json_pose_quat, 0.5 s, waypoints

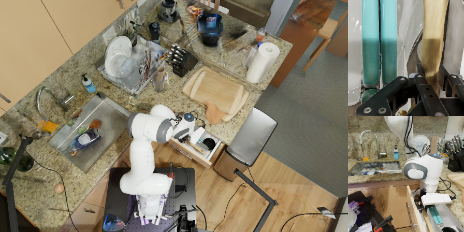R 378 -229 67, -6 3 -100, -81 59 7, 25. Camera -203 -154 1617, 45 0 -89, 0 -100 0
{"arm": {"position": [0.378, -0.229, 0.067], "rotation": [0.018, 0.452, -0.891, -0.028], "gripper": 0.025}}

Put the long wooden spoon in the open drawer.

{"arm": {"position": [0.390, -0.238, 0.059], "rotation": [0.011, 0.460, -0.888, -0.018], "gripper": 0.000}}
